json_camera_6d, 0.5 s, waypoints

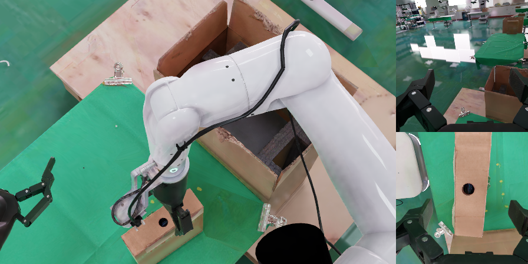R -67 167 1206, -8 48 87, -59 -73 35, 96. L -283 23 970, 32 -86 39, 94 34 -2, 96. Camera 1464, 0 -37 -93
{"right": {"position": [-0.067, 0.167, 1.206], "rotation": [-0.806, 0.484, -0.340, -0.586, -0.730, 0.350], "gripper": 0.096}, "left": {"position": [-0.283, 0.023, 0.970], "rotation": [0.115, -0.373, -0.921, 0.941, 0.337, -0.019], "gripper": 0.096}}

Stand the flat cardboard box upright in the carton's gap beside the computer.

{"right": {"position": [-0.074, 0.188, 1.258], "rotation": [-0.805, 0.489, -0.336, -0.587, -0.736, 0.336], "gripper": 0.075}, "left": {"position": [-0.283, 0.023, 0.970], "rotation": [0.115, -0.373, -0.921, 0.941, 0.337, -0.019], "gripper": 0.096}}
